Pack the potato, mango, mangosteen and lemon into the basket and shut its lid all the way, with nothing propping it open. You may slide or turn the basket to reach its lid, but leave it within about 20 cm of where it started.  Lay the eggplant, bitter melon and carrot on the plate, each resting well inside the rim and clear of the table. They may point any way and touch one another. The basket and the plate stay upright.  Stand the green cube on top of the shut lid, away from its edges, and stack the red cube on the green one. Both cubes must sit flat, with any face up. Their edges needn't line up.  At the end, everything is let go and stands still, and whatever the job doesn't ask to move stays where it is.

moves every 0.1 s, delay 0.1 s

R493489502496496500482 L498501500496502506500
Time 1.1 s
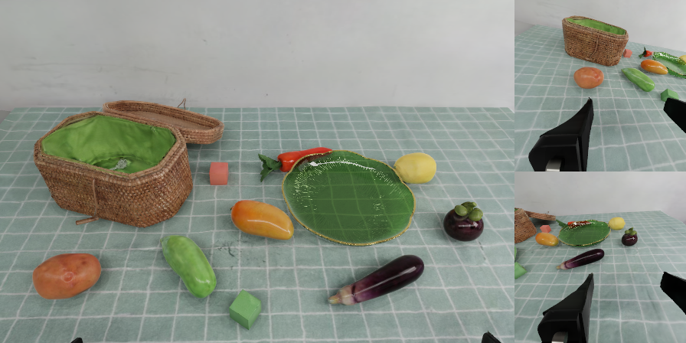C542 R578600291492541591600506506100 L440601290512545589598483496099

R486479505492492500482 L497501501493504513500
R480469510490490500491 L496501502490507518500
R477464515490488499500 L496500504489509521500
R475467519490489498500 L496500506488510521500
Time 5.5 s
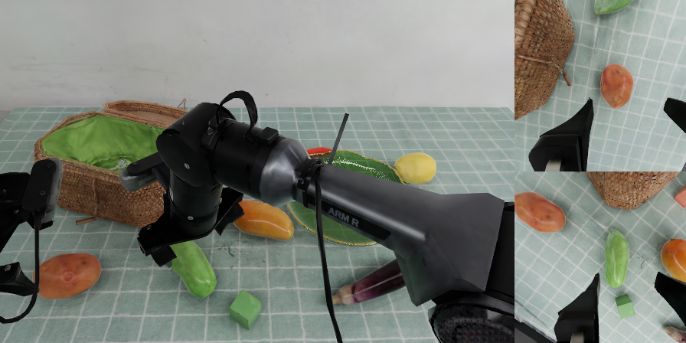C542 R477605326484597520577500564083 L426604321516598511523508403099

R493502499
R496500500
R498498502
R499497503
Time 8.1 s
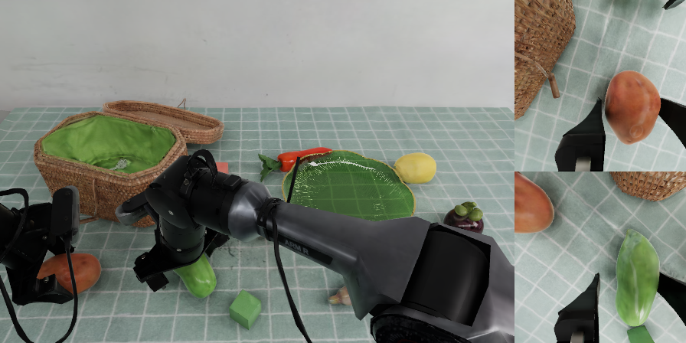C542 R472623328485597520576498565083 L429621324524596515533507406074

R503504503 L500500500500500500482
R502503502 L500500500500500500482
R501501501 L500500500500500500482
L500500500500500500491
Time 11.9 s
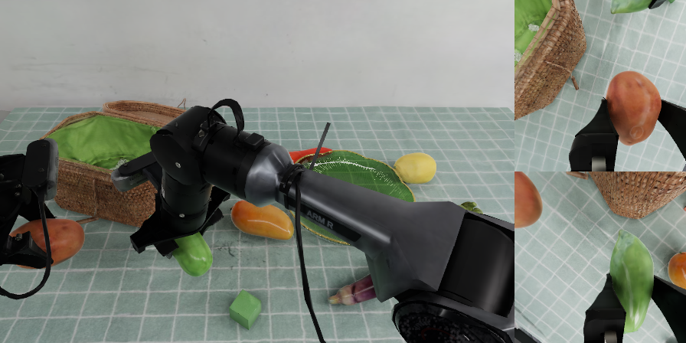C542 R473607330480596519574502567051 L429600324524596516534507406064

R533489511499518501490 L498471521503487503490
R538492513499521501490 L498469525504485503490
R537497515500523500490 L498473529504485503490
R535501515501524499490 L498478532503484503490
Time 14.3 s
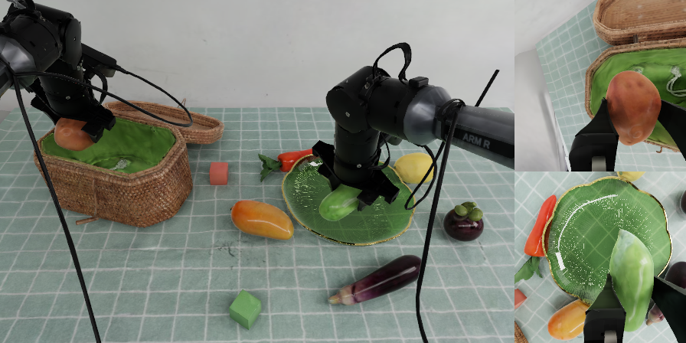C542 R543607354518596521567504426051 L423594380474589536589537474064

R522514504498516498490 L498533509
R515518503497509497490 L498528508
R511522502497504496490 L498525507
R510524501496503496490 L497524507
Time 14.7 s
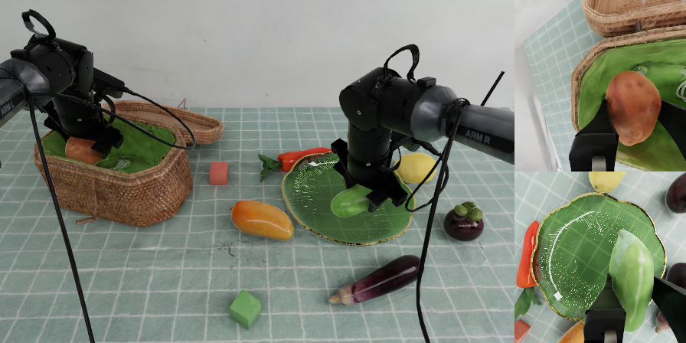C542 R549610355521596517553503416051 L423604382474589536589536474064

R510522501496502496490 L497524506
R508517501497502496490 L497519505
R506515501498501497490 L497516504
R504514501499501497490 L497514504
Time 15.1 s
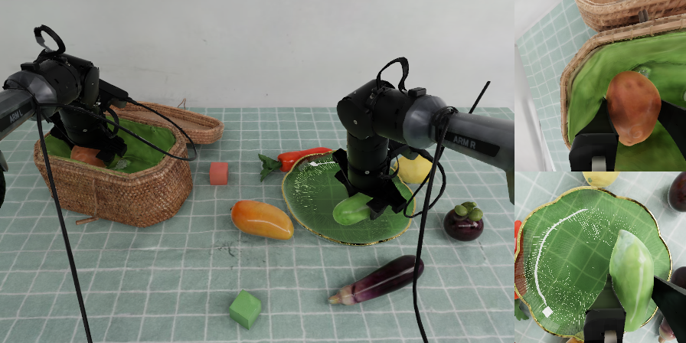C542 R550615355523596513552499415051 L423609383474589537589537474064

R504515501498501497490 L497515504
R504516501498501497490 L496516504
R503517501498501497490 L496516504
R503514501499501497490 L496515503
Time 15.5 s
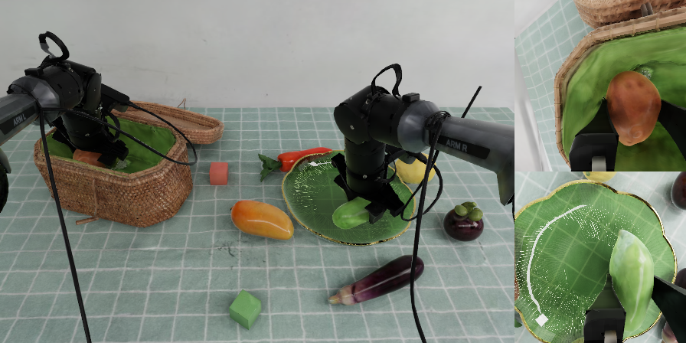C542 R551618355524596511552497415051 L423612383474589537589537474064

R503511502 L497512503
R503508502 L497509502
R502507502 L497507502
R502506502 L498507502
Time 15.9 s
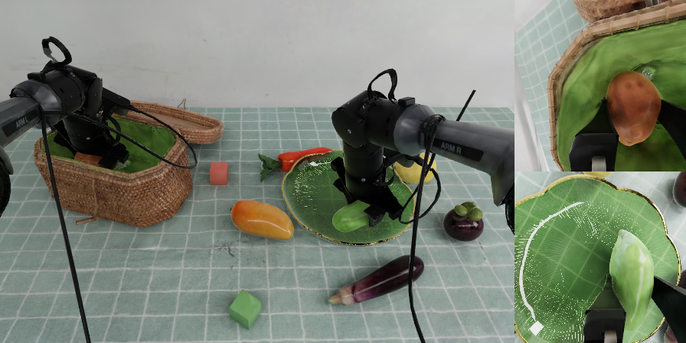C542 R551620355525596510551496414051 L422613383474589537589537474064

R502506502500500498518 L497507502501500501518
R502505501500500499518 L497507502501500501518
R501503500500500499512 L498506502501500501512
L499504501
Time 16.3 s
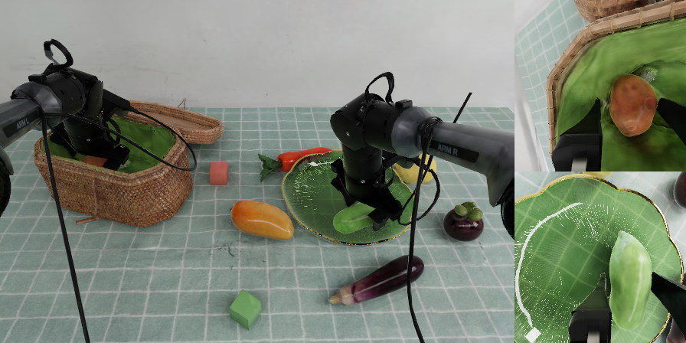C542 R552621355527596510551495414067 L422614384474589538589537474079

R501502499 L500503500
hold
hold
hold
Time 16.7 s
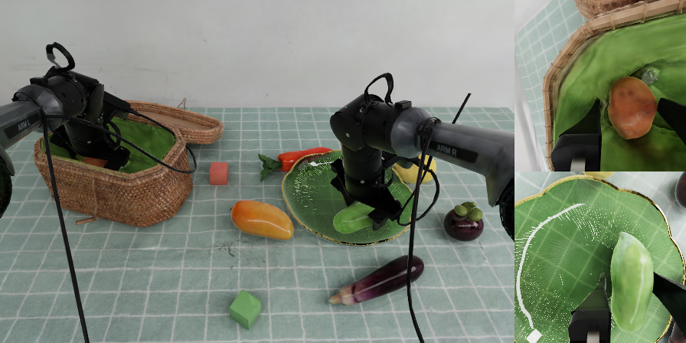C542 R552621356527596511551495414068 L422615384473589538589538474080

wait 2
R500488498502499501500 L501487498
R500476497504498503500 L502474496
R500466490505499504493 L503461494
R499461485505500505493 L504449494
R499468474502502504495 L506445494
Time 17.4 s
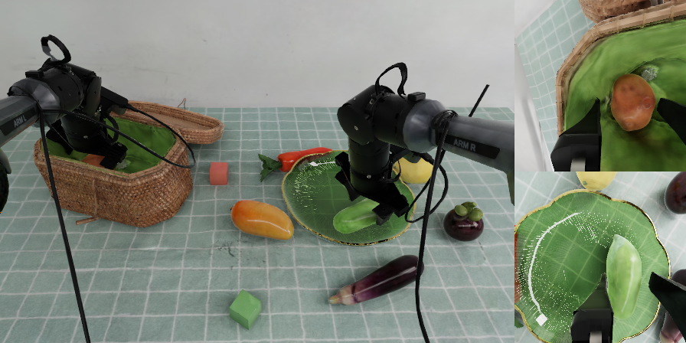C542 R552615354525596514551500414064 L421610383472589537589539474080

R499477466499504504500 L507446493
R498483459497504504500 L508448492501502498500
R498486457496505504500 L509449492501502498500
R499487456498504505500 L509449493504504497500
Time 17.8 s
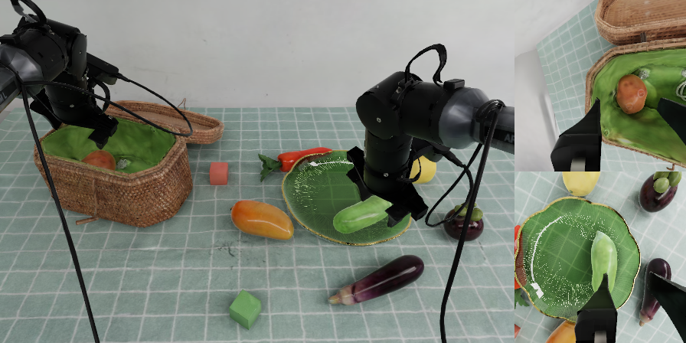C542 R553607345522596514549502413061 L421595382472588538589539475080

R499487456499504505500 L509449494506505496500
R498492457501503506500 L522460496507508493491
R497497458502503507500 L533470498507511491491
R496507465502503507500 L542484500505514490482
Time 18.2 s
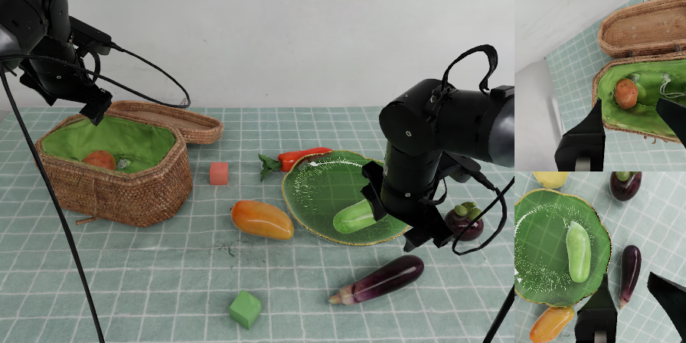C542 R554604332520597512546502411061 L424583381476587543589537473077

R496515471502504507500 L548494502504517489482
R496512483501503505500 L552500502503517490484
R496505491501502504500 L552502502503517490492
R495499497501501503500 L551501502504515490500
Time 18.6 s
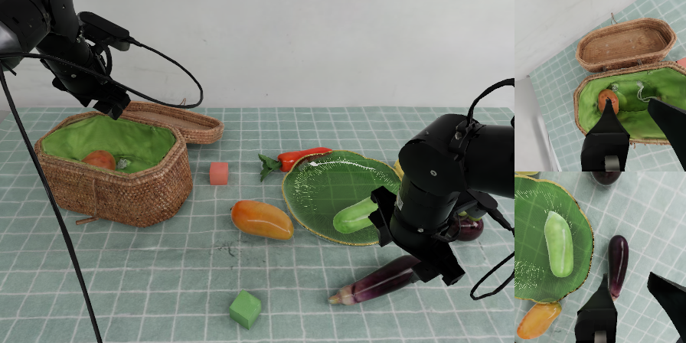C542 R554607322515598514542506410061 L438582382494587548587528460051

R496498497 L551500502504515490500
R496498497 L550500501504515491500
R497498497 L551500501504515491500
R498499497 L551502501504514491500
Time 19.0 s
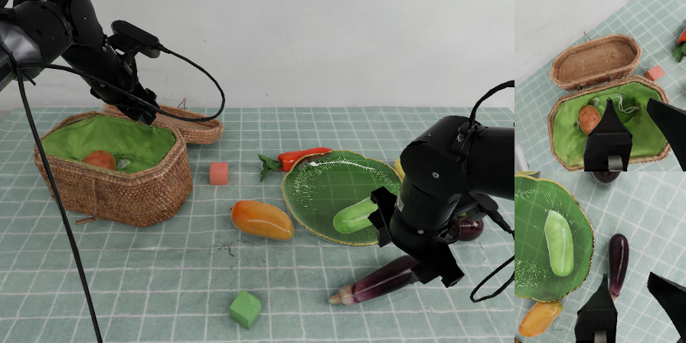C542 R554607322514598514542507409061 L450585382508586550584521450050

R499499498 L551503502503514491500
L550505502502514490500
L550507501502514490500
L550506502503514490500
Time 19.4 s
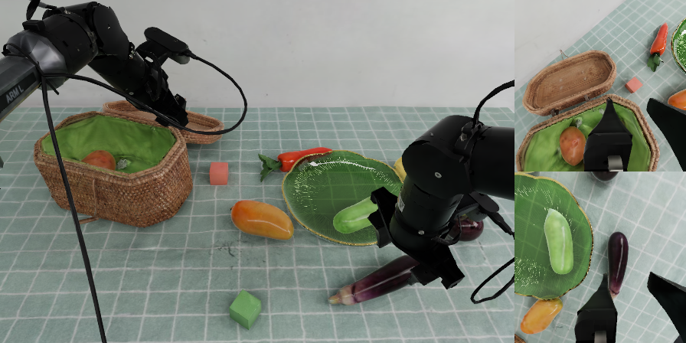C542 R553607322513598514541507409061 L466588382525584549577514437050

L550504503504513490500
L550506502503514490500
L549507502503514490500
L548509502503514490500
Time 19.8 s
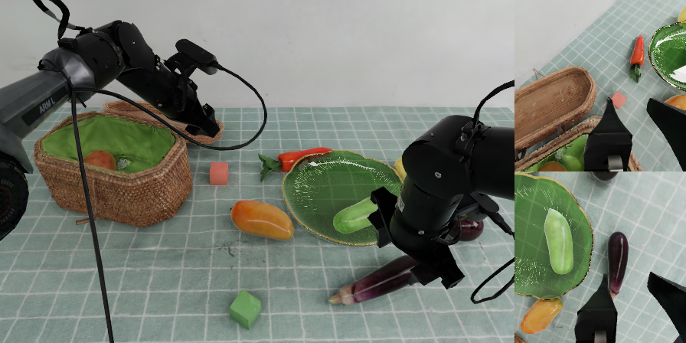C542 R553607322513598514541507409061 L480593383539580545568508427050

L546510503503513490500
L534505502503509492500
L529505501503507493500
L525504502503506493500
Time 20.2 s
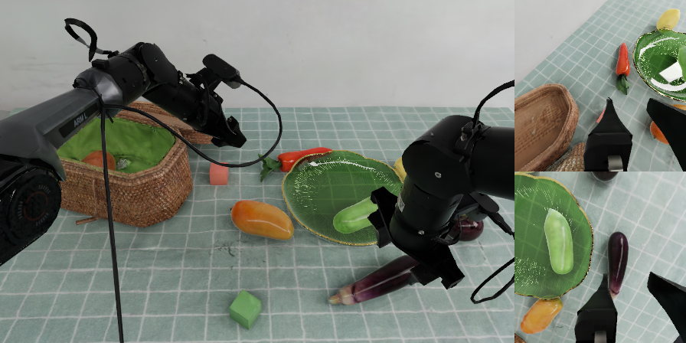C542 R553607322513598514541507409061 L492598383551576541560503420050

L525506501502506494500
L522506500501505495500
L519504500501505495500
L516500501502504495500
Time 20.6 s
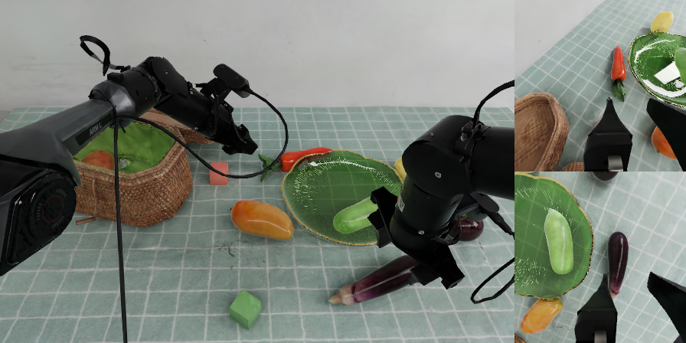C542 R553607322513598514541507409061 L497602384556573539557500418050

L515499501503504496500
L514499501503503496500
L513499500502503496500
L513500499501503496500
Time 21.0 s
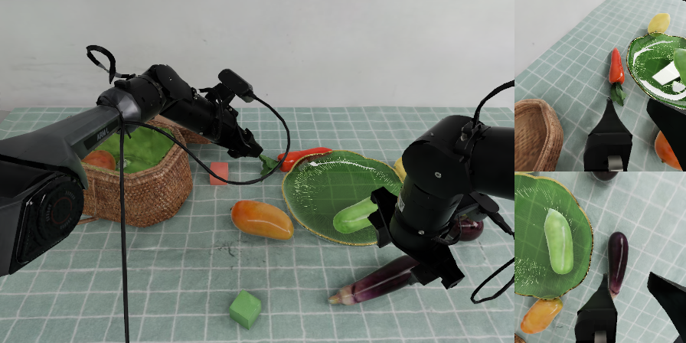C542 R553607322513598514541507409061 L499604384559571538555500416050

L513502499501503497500
L511500499501503497500
L510496499501503498500
L508493499501502498500
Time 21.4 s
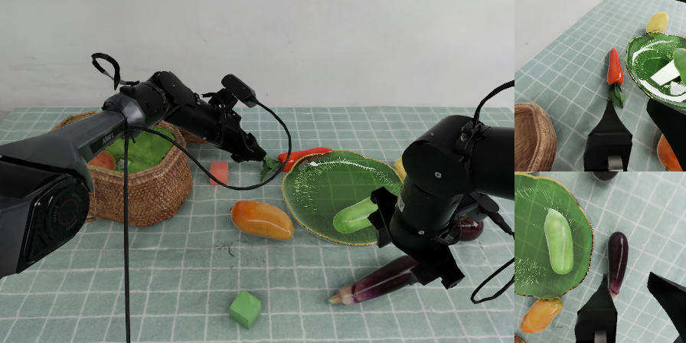C542 R553607322513598514541507409061 L501607384561570537553499415050

L507492499
L507493498
L507493498
L506494498
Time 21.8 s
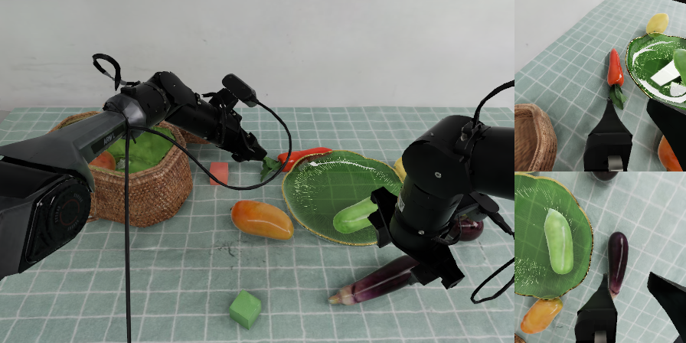C542 R553607322513598514541507409061 L502607384561570537553499415050

L505495498
L503497498
L501499499
hold
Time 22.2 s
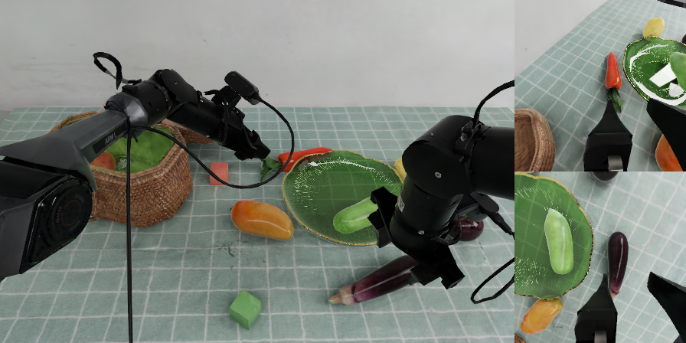C542 R553607322513598514541507409061 L503605384562569537552499415050

hold
hold
R500512503502494496500 L504509503500501500500
R500524506505488492500 L508518507500503500500
R501536509505489493500 L512527509500504500500
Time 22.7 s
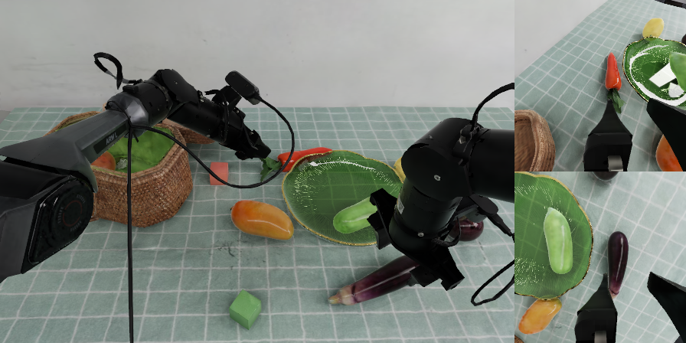C542 R553608321514598515544508411061 L504606385563569537551499414050

R503542511504492494500 L514533509499505500500
R503538510502496497500 L516533508499503500500
R503533509 L517531508
R502520506 L515525507
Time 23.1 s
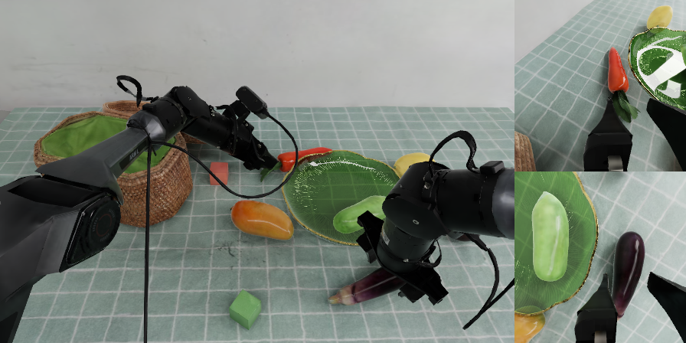C542 R553620324517596521552509415061 L508616388565569534547499412050

R503511504 L513521506
R504505502 L506513504
R504504502 L502507502
R504504502500500499491 L499503501
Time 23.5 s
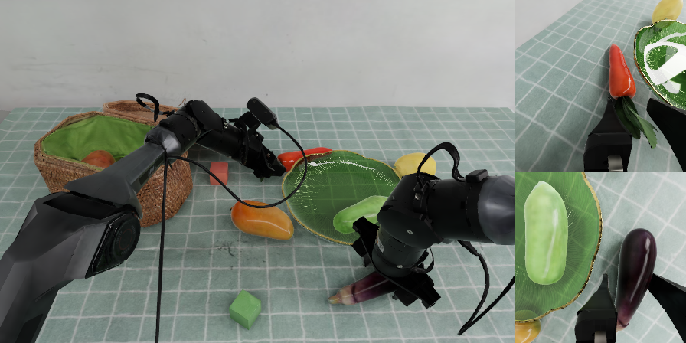C542 R553623324517596521553510415061 L513622390565568533547498412050

R504503502500500498491 L498502501
R504503501499500499482 L498502500
R502502501500500499482 L498503500
R501501501500500500482 L499503500
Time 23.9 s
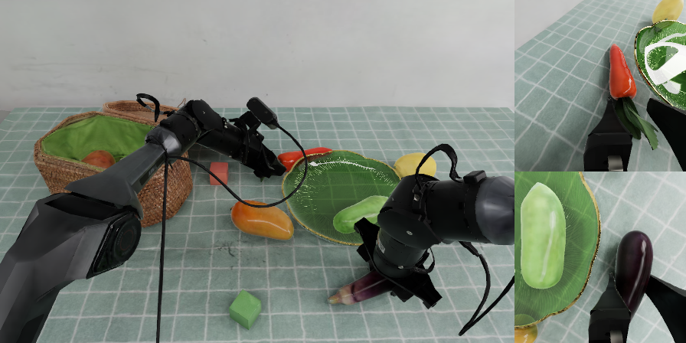C542 R554624325518596521552509415043 L513622390565568534547498412050

R500500500500500500482 L499503500
R500500500500500500482 L500502500
R500500500500500500491
R500500500500500500491
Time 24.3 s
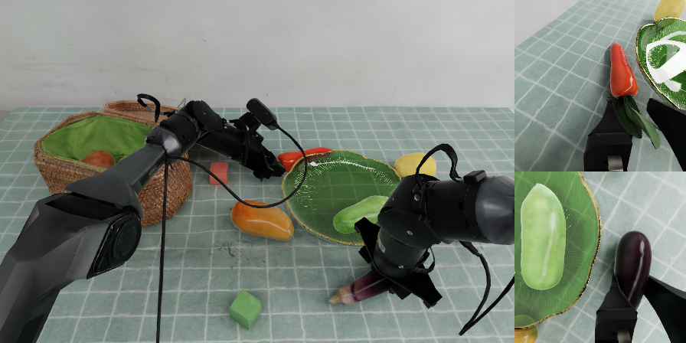C542 R554624325518596521552509415039 L512622390564569533548498412050

R500500500500500500491 L500499500500500500491
L500499500501500500491
L500499500501500500482
L500499500501500500482
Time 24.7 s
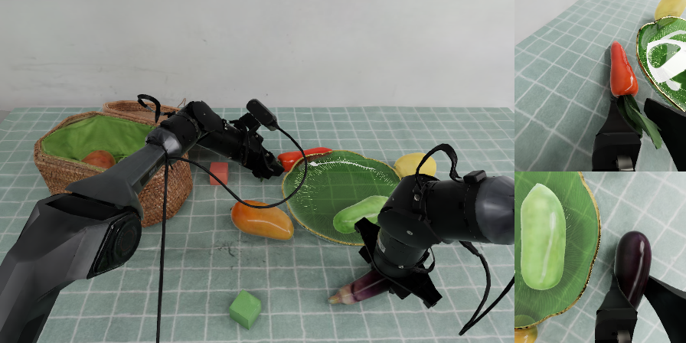C542 R554624325518596521552509415039 L512623390564569533548498412039

L501497501501500500482
L501496502501500500483
L500495502501500500485
L500497501501500500489
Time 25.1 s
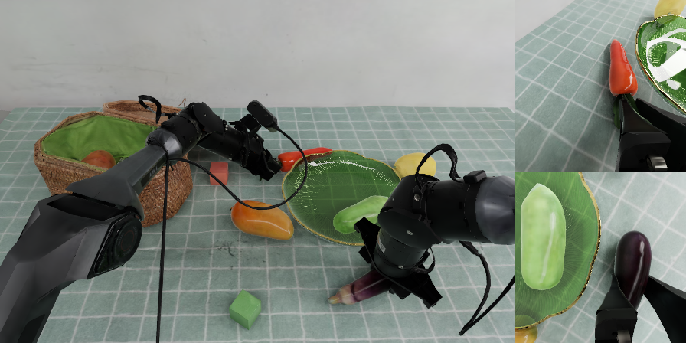C542 R554624325518596521552509415039 L512623390564569533547498412012

L499500500500500500491
L499500500500500500495
L499500500500500500495
R500489500 L500500500500500500495
R500478499
R500467500 L499489500500499500491
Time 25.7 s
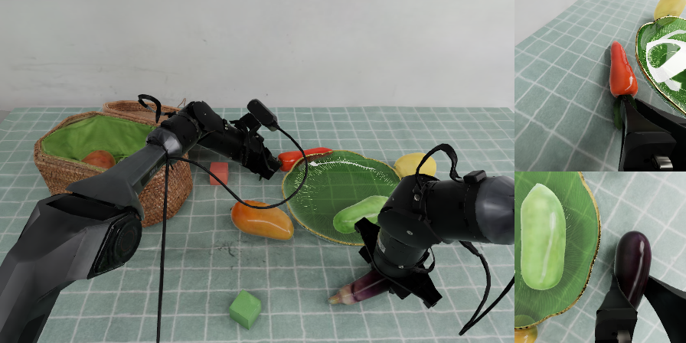C542 R554624325518596521552509415039 L512623390564569533547499412010

R499459501 L499478500501498501491
R498459501 L499468499502498501491
R498462500 L500462498502498501491
R499474499 L501471496
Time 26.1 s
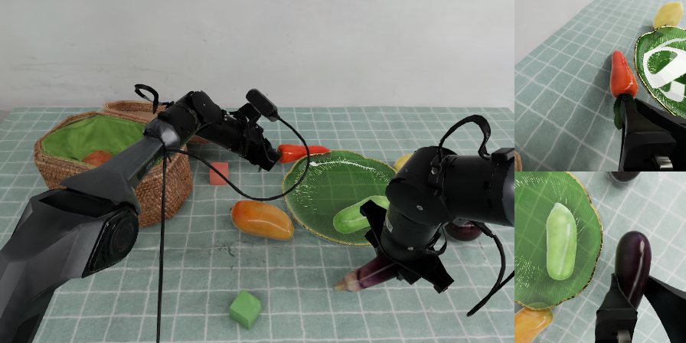C542 R554613325519596521553509415039 L512616391563568537549501413010

R499484499 L502482496
R498491499 L501488497
R498492500 L501490498500500501491
R497492500 L501490498
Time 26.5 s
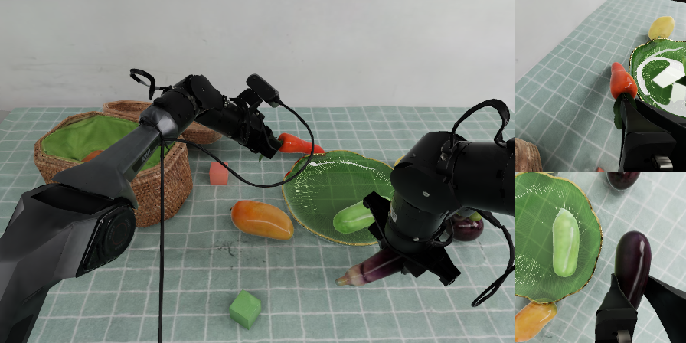C542 R554610325519596521553508415039 L512609390562569538550502413010

R498493500 L501490498
R499496500 L502491498
L502493498
L502495499
